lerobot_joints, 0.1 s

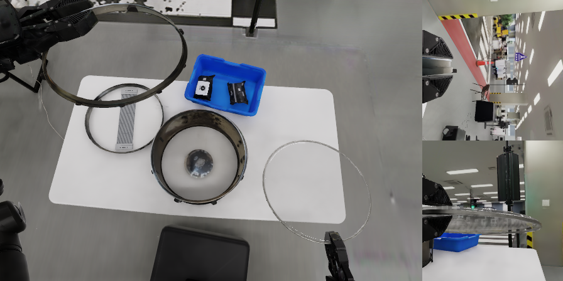R joints 58 -16 -35 -119 -117 33 29, 274 -364 200, 96 26 2, 2 1 -100, 14. L joints -53 49 -1 -87 45 43 -61, 598 303 558, 59 -81 -2, -81 -59 -3, 24. Camera 304 7 861, 28 5 -96, 19 -98 0
{"right_j1.pos": 58.2, "right_j2.pos": -15.7, "right_j3.pos": -35.2, "right_j4.pos": -118.9, "right_j5.pos": -116.9, "right_j6.pos": 33.5, "right_j7.pos": 28.9, "right_grip.pos": 13, "left_j1.pos": -52.9, "left_j2.pos": 49.5, "left_j3.pos": -1.3, "left_j4.pos": -86.5, "left_j5.pos": 44.9, "left_j6.pos": 43.3, "left_j7.pos": -60.5, "left_grip.pos": 23}

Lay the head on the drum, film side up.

{"right_j1.pos": 63.7, "right_j2.pos": -16.7, "right_j3.pos": -38.4, "right_j4.pos": -127.4, "right_j5.pos": -122.6, "right_j6.pos": 30.9, "right_j7.pos": 26.8, "right_grip.pos": 0, "left_j1.pos": -52.9, "left_j2.pos": 49.5, "left_j3.pos": -1.3, "left_j4.pos": -86.5, "left_j5.pos": 44.9, "left_j6.pos": 43.3, "left_j7.pos": -60.5, "left_grip.pos": 0}
